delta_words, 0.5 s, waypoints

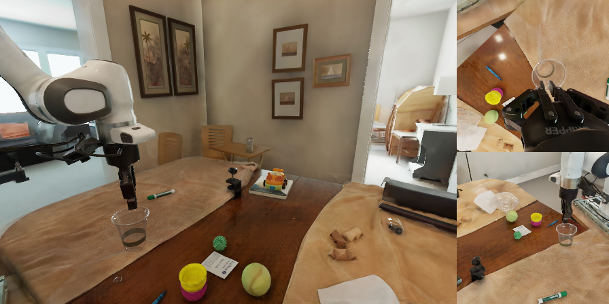R -258 283 528, 3 100 1, -38 0 93, 18. Camera 435, 0 27 96, 100 1 0

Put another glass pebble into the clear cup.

R left 12 down 9 away 11 tipnear 1 tipleft 1 close 18
